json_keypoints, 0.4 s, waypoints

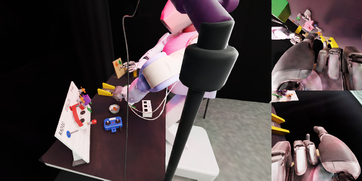R 503 -189 180, 50 82 26, -61 12 79, 30, tips -52 -69 199, -48 -107 199, -28 -75 101, -8 -76 93, 11 -84 84. L 455 90 68, 7 -65 -75, 99 13 -2, 33, tips -49 74 196, -47 116 195, -28 79 96, -7 80 91, 13 87 82. Camera 236 816 597, 12 -82 -55, -99 -15 0
{"right": {"points": [442.1, -288.0, 149.0, 517.6, -192.1, 160.5, 487.4, -185.9, 199.6], "thumb": [-51.8, -69.1, 199.1], "index": [-47.7, -106.5, 199.0], "middle": [-28.2, -74.5, 100.9], "ring": [-8.4, -76.0, 92.8], "little": [11.3, -83.9, 83.7]}, "left": {"points": [447.4, 168.3, 158.1, 482.0, 93.2, 67.1, 429.0, 86.4, 68.3], "thumb": [-49.2, 73.7, 195.7], "index": [-47.3, 116.1, 194.8], "middle": [-27.7, 78.8, 96.3], "ring": [-6.8, 80.2, 90.7], "little": [12.5, 86.6, 82.2]}}

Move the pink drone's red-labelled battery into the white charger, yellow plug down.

{"right": {"points": [453.2, -274.6, 162.8, 518.5, -170.6, 161.3, 480.3, -159.2, 194.9], "index": [-47.7, -106.4, 199.0]}, "left": {"points": [446.8, 152.3, 155.8, 477.6, 72.9, 66.8, 421.5, 69.3, 68.3], "thumb": [-49.1, 73.8, 195.7], "index": [-47.2, 115.9, 194.8]}}
